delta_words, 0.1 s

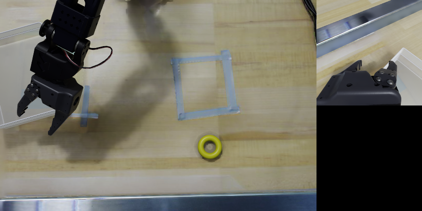R -183 627 89, -34 69 -64, -88 1 48, 47. Camera 702, -1 98 18, 100 1 0

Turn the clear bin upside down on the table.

R left 4 up 1 away 1 tipaway 0 close 1
